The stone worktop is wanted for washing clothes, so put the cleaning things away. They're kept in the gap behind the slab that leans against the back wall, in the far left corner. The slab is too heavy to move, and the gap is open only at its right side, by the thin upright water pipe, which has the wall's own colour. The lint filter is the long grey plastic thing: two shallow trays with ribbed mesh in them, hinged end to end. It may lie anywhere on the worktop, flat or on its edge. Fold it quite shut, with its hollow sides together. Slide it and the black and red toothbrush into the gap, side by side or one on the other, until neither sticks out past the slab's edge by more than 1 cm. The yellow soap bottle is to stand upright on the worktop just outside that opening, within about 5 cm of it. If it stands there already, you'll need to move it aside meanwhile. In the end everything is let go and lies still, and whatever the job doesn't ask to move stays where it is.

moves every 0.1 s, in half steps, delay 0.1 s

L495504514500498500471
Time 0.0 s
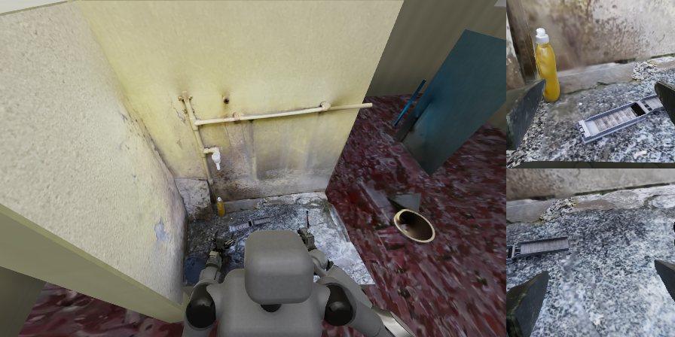C546 R565781388487559580599500515089e633741258 L459779388515527595599501484088e435758229

L492508529500496500471
L483516555500490500479
L477522574500488500494e489546573
L472526596502486498500e486552595
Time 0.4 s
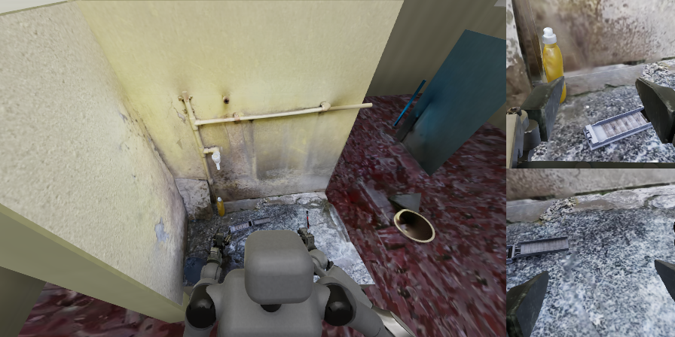C546 R565781388487559580599500515089e633741258 L456782398509527596600500490060e437764237

L469530606500484500500
L467534612500482500500
L467532614500482500500
L467536612500482500500e499530614
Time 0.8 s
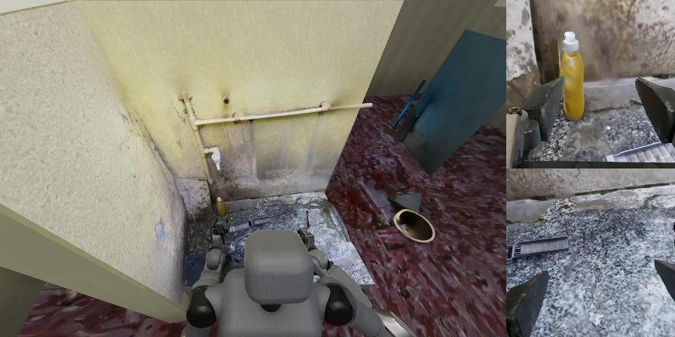C546 R565781388487559580599500515089e633741258 L448788420497527596600501503060e438773258

L467534610500482498500e491520617
L472530596500486500500
L477526584500488500500
L486520559498492500500
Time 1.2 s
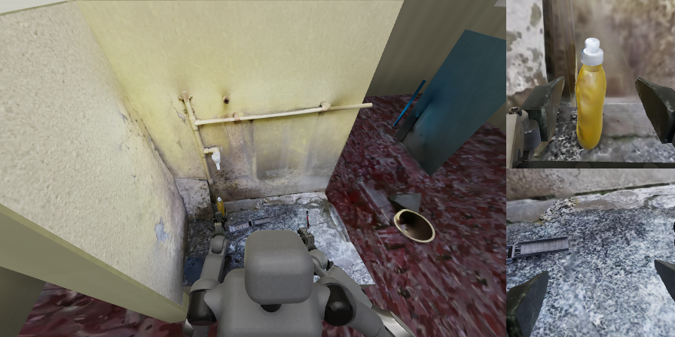C546 R565781388487559580599500515089e633741258 L442793439486526596599500514060e438777276

L490514539500494500500e479496545
L495508518e473494524
L500504506
L504500502
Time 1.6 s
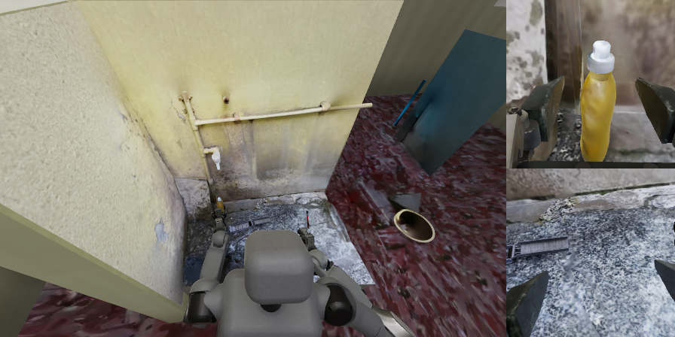C546 R565781388487559580599500515089e633741258 L441795444483526595599500517060e437777284

hold
hold
L499504520
L495510540
L492516557
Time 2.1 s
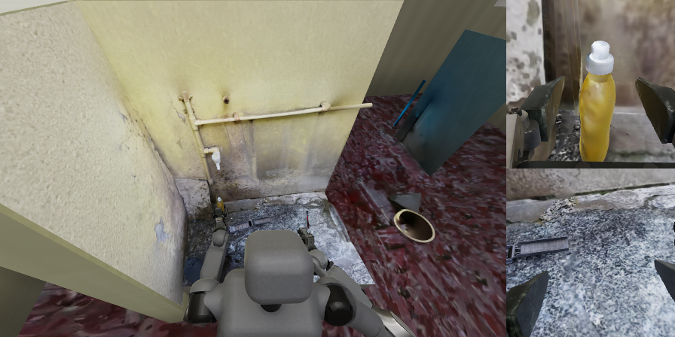C546 R565781388487559580599500515089e633741258 L440796448483526595599500517060e437776287

L492520563e484488565
L494520557e478486562
L491514549
L496510526
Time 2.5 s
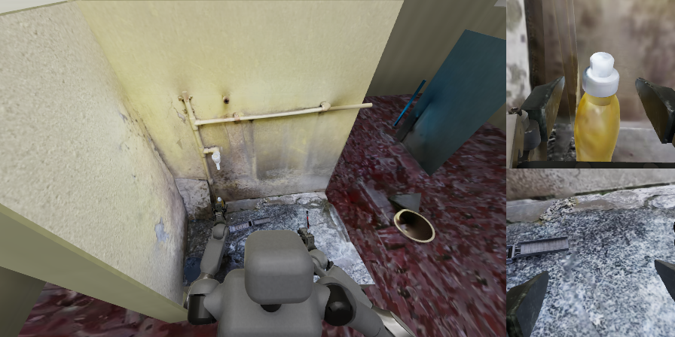C546 R565781388487559580599500515089e633741258 L438799459483526595599500517060e435775297

L499504508
L504504500
L504502500
L504502500
L504502500
hold
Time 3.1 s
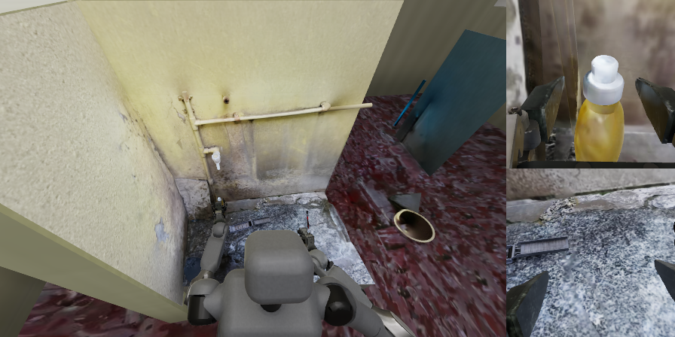C546 R565781388487559580599500515089e633741258 L438799460483526595599500517060e435774299

hold
hold
hold
L502500500498500500460
L502500500498500500460
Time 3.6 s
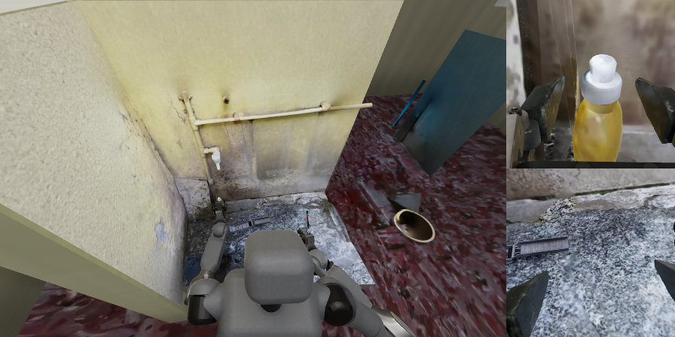C546 R565781388487559580599500515089e633741258 L438800460484527595599500517051e435774299

L502496502500500500460
L500496502500500500468e490496503
L500498502500500500470e490496503
L500496502500500502470
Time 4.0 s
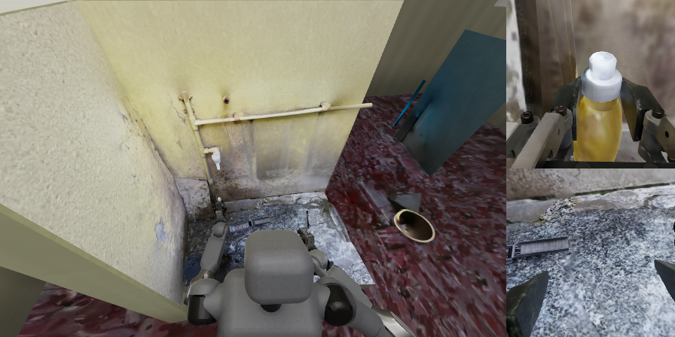C546 R565781388487559580599500515089e633741258 L438800460484527595599500517030e434774300

L502476502500500500470
L502458502
L533452508504506500490
L561456514506508502490
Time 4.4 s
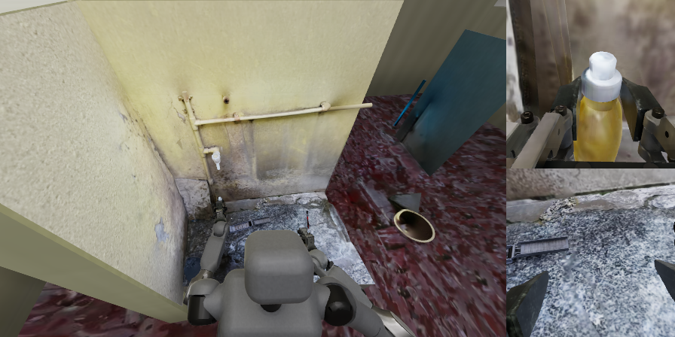C546 R565781388487559580599500515089e633741258 L441796460485528595599500516030e435774301

L599474518504514500490
L622484520502518498490e508494534
L622488522502518500490e506492540
L618490523504516502490
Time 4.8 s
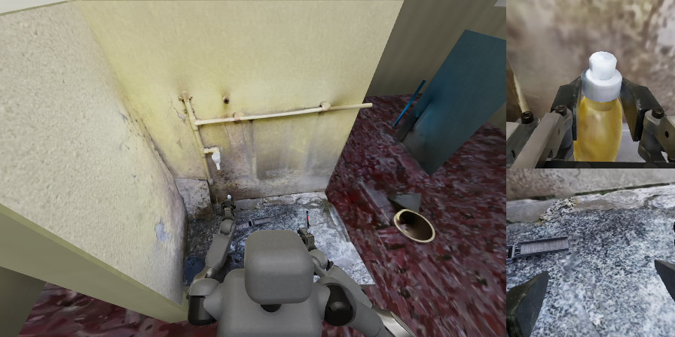C546 R565781388487559580599500515089e633741258 L463795463496528596600500504030e438774305

L620490523504516502490
L622492520502516500490
L618492521502516500490e519486549
L618492523504516500490e515482553
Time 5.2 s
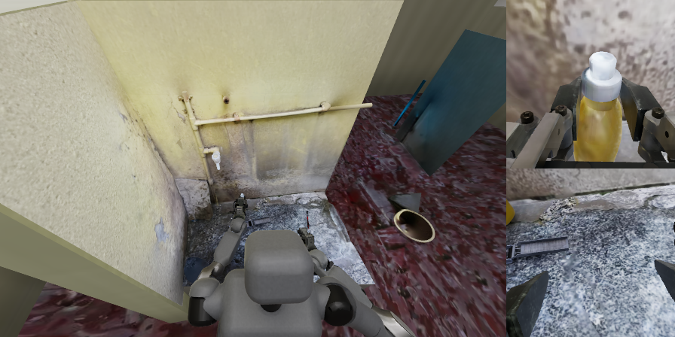C546 R565781388487559580599500515089e633741258 L488796466507528596600499493030e444772312

L618492523504516502490
L618492523502516500490
L599492518502514500490
L577490517502510500490e513476547
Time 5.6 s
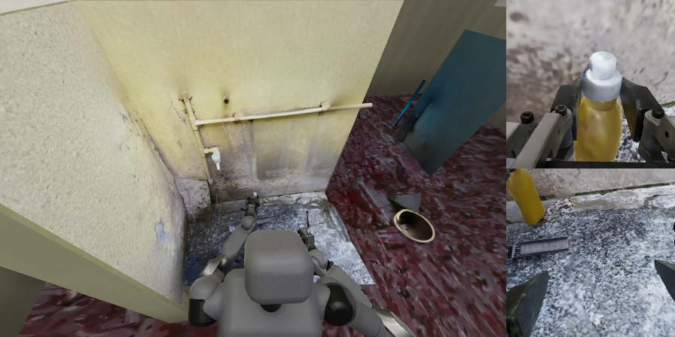C546 R565781388487559580599500515089e633741258 L511797469518528594598500482030e450770321

L545492513502506500490e495476540
L527486510504504504490
L505488510
L500490506
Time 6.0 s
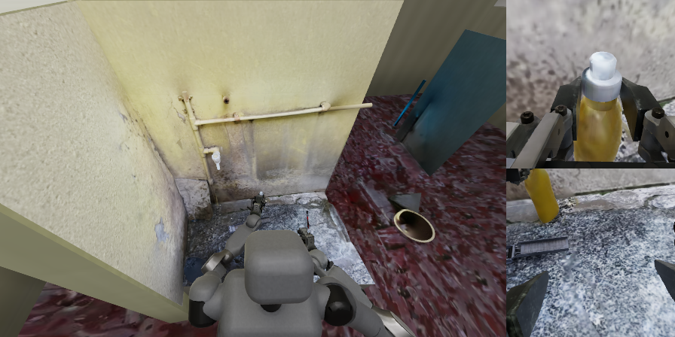C546 R565781388487559580599500515089e633741258 L518797470520528594598500479030e451767326

L498486506
L500486506
L500486506
L500486504
L498490504
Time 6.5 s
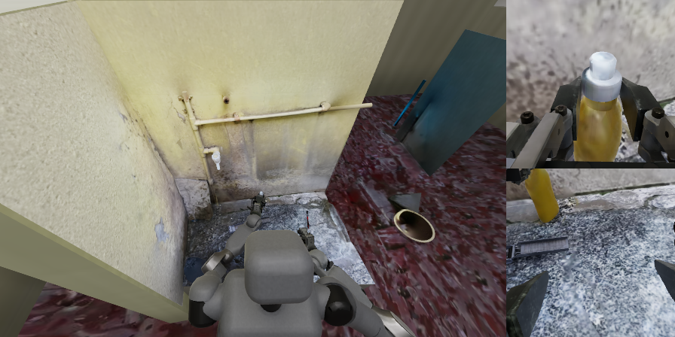C546 R565781388487559580599500515089e633741258 L518797471520527594598501479030e451767326

L500492502
L498496502
hold
hold
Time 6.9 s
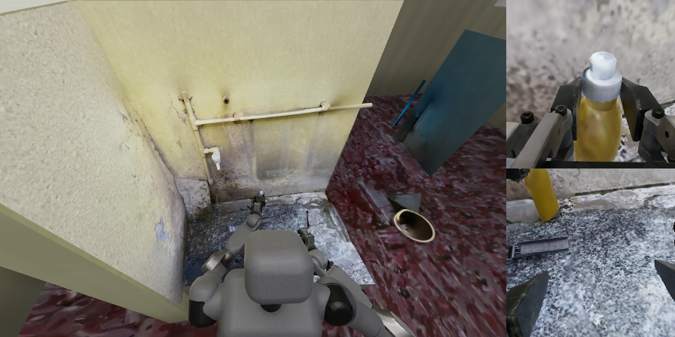C546 R565781388487559580599500515089e633741258 L518796471520527594598501479030e452767326

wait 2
L506510500
L510522501
L510528499
L506524500e489488517
L502514500e483488515
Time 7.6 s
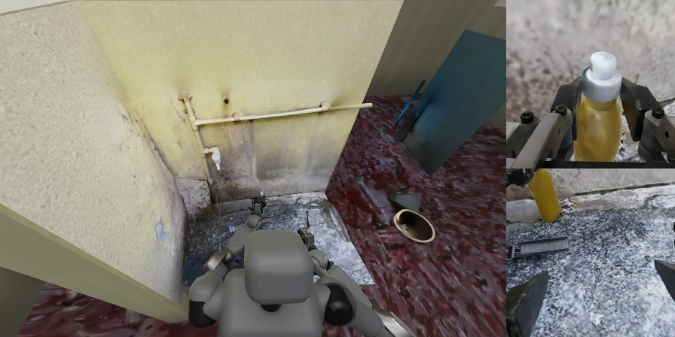C546 R565781388487559580599500515089e633741258 L519800471520527594598499479030e452766327

L500504500
hold
hold
hold
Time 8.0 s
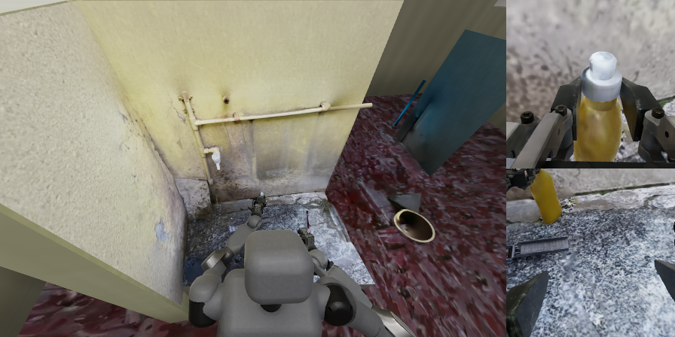C546 R565781388487559580599500515089e633741258 L519800471520527594598501479030e451765329

hold
R500500500500500500460 L500504500500500500540
R500500500500500500460 L500506500500500500540
R500500500500500500460e530468524 L495504480498500500540
R500500500500500500460e538458534 L489506459496500500524e459504485
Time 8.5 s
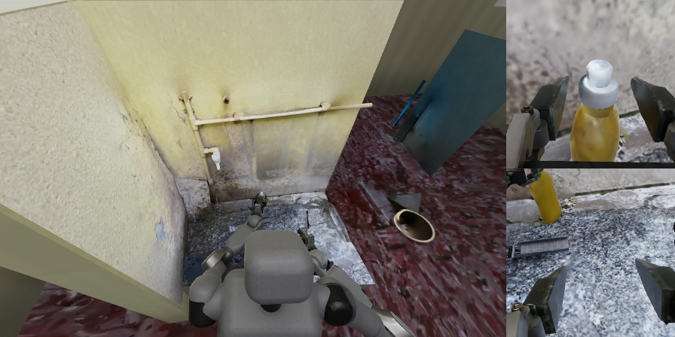C546 R565781388487559580599502515049e634740259 L519798471520525595598500479067e448765328

R500500500500498498460 L486508437496502502510e440506474
R500500500500500500463 L489506427496506506500
R488512507502500502478e518482531 L496522434483516519500
R477524513504498502492e515490541 L495534450470524532500
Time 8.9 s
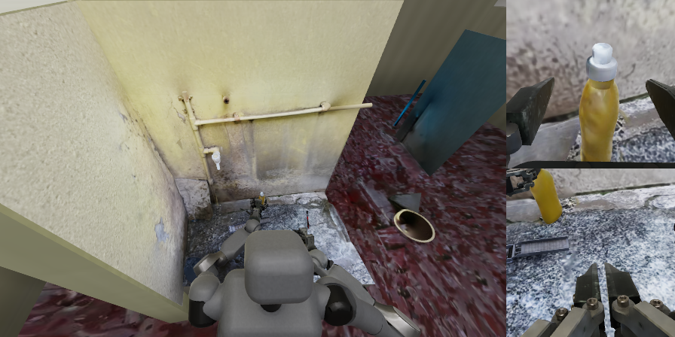C546 R564781389487558581599501515000e636739263 L517800458523533592596505474076e438765325

R457554525504492500500 L490530465468528536500
R440570538506490502500 L490532467470528538500
R427586543508488505500 L482544463468528540500
R421590547508488505500 L475548459468528540500e456430561
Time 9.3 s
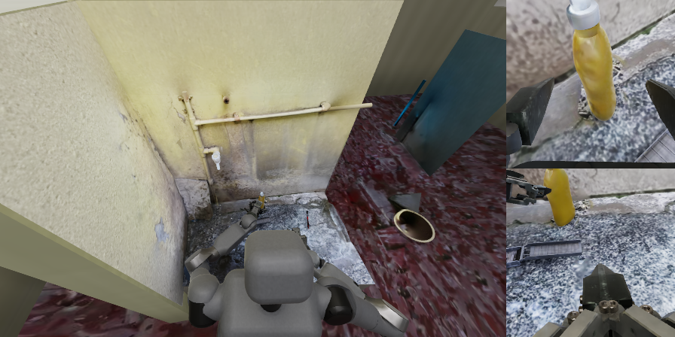C546 R552793396480552583597501523000e631746270 L514807451528559576585522452076e428754333

R423596545508488503500 L451552455464524536500e434374590
R423592549510488503500 L434562446460522537500
R427594549508490503500 L407562450464516538500
R429592551508490503500 L398566444464512534500
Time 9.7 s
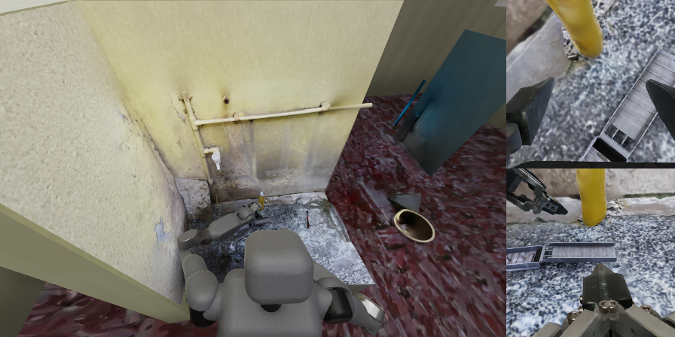C546 R534810406471546584595501533000e619759278 L505817440522582552571523433076e420731349

R429592551510488503500 L390568443462512532500
R431592550510488501500 L386562445462510532500
R447586545508492499500 L387546455471520520500e512398529
R460576541508494501500 L389534461478532505500e482428503
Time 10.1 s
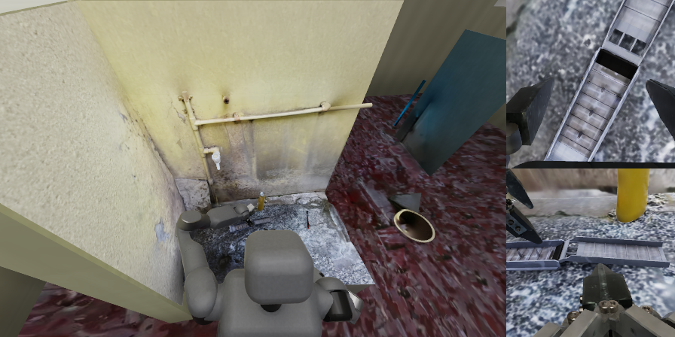C546 R518827415462539584591500541000e606768287 L489828427513595527558514420076e419708358

R484564533 L390518473487536489500
R502556528 L411504482493542476500
R513530519 L427498489495538476500
R517510509 L439498494495532478500
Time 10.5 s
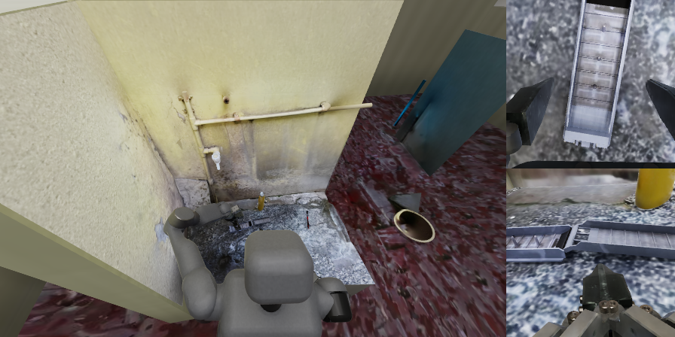C546 R513837420460537584590501543000e598771293 L473829422533593514532502405076e412699355

R516500505 L450506497497516488500
R516498505 L446520497
R516498505 L471518490
R516498503 L486512493
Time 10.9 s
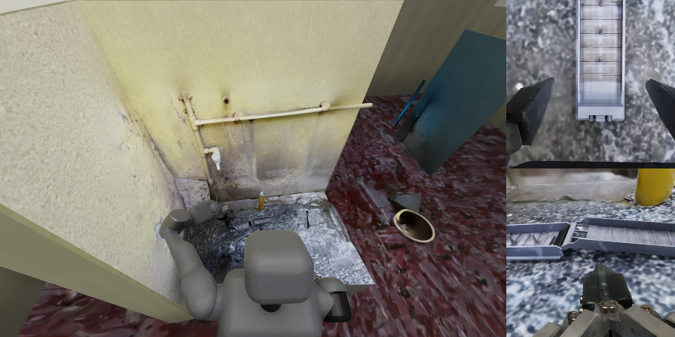C546 R513837420460537584590500543000e598771293 L466829422539591510525500403076e409700353

R516500503 L492508497
R508500501 L492508497
R504498502 L492508497
L492508497
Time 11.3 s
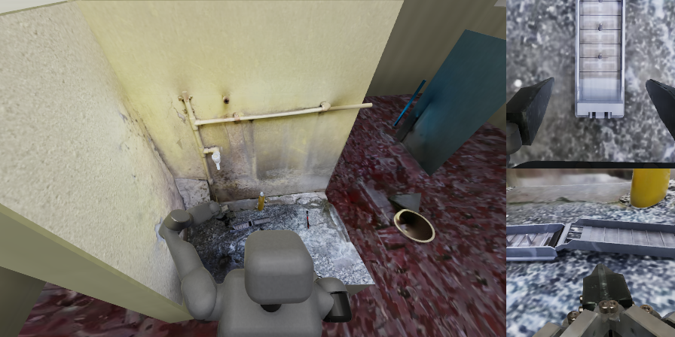C546 R515837420461537584591500542000e599771294 L465830422539591510525500403076e409700353

L496506496
L498504498
hold
hold
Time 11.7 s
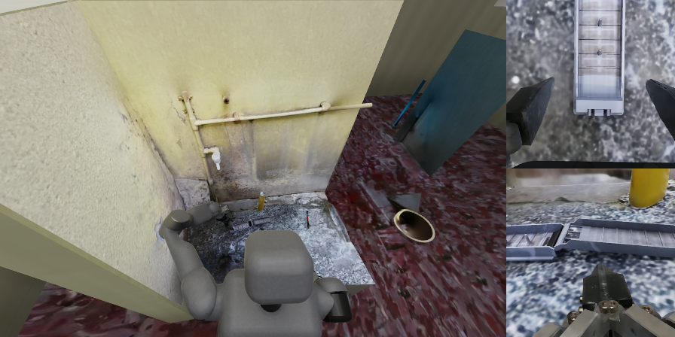C546 R515837420461537584591500542000e599771294 L465830422539592510525500403076e409701353

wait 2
R502516502 L490514497
R504530506 L480528493
R502526502 L471542490
R498510500 L469544490
R496502500 L480542493
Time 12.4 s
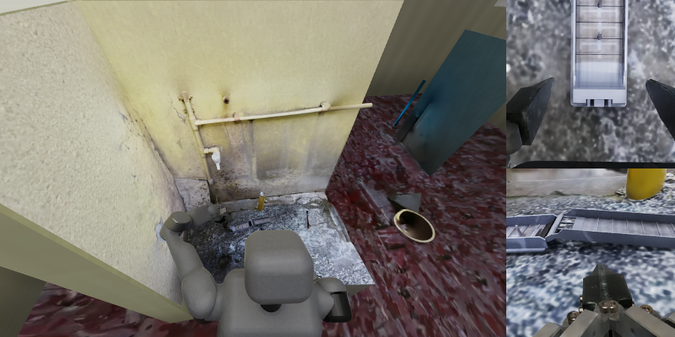C546 R517840421461537584591500542000e598771295 L461837420539592510525500403076e409704353

R496502500 L490538499
R496502498 L498522502
L498506502
L500498504
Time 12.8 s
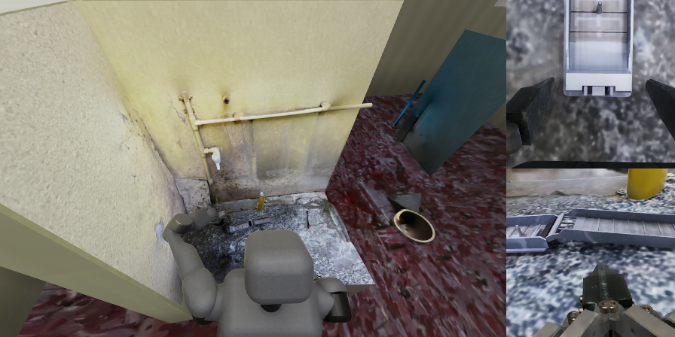C546 R516840421461537584591500542000e598771295 L459842419539592509525499403076e410708353

L502498504
L502498504
L502498504
L502498504
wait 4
L500498500500500500460
L500498500500500500460
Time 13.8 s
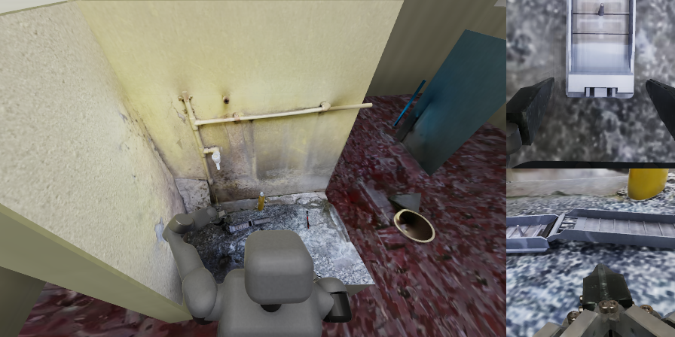C546 R516840421461537584591500542000e598771295 L459842420539592510525500403067e411708353

L500498500500500500460
L500500500500500500460
L500500500500500500460
L500500500500500500460
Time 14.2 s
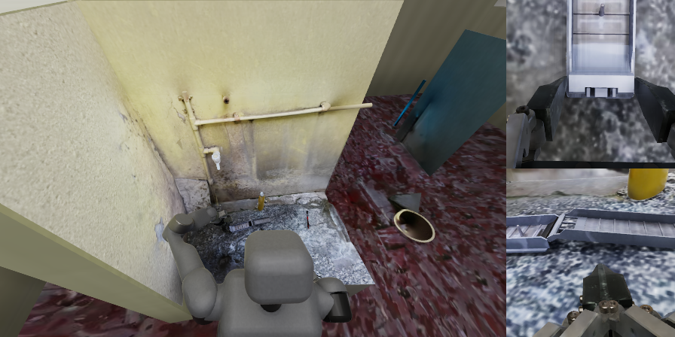C546 R516840421461537584591500542000e598771295 L460842420539592510525500403056e410708353

L500488500498500504490
L500476500499500508490
L504462502497500512490
L506454500495500514490
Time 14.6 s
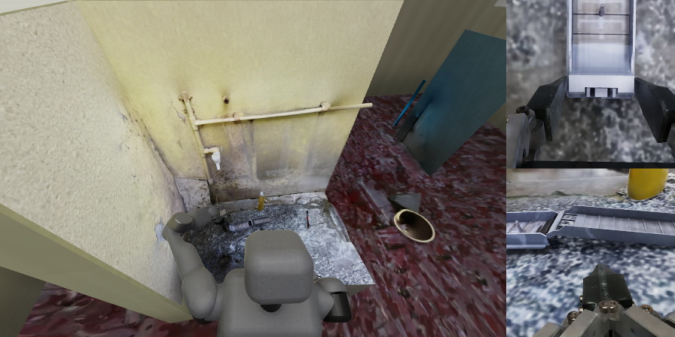C546 R516840421461537584591500542000e598771295 L459838420533594509526500403056e411704354

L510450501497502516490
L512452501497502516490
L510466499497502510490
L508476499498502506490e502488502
